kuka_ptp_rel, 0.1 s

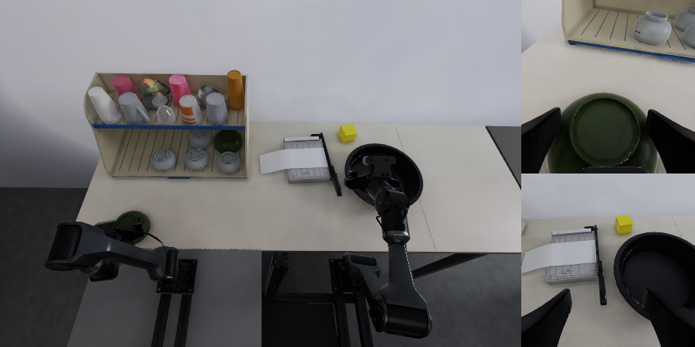R joints -7 50 -44 9 40 -11, 261 -322 281, 76 -2 -65, -2 -100 0, 80. L joints 96 115 -23 88 -61 -4, 180 516 57, 86 13 -49, 15 -99 1, 94. Camera -181 33 1017, 52 -2 -86, -1 -100 2

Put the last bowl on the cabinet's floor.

R: GRIP(80.6)
L: PTP_REL {A1 -0.10, A2 0.02, A3 -0.04, A4 -0.06, A5 -0.21, A6 0.05}
L: GRIP(52.3)
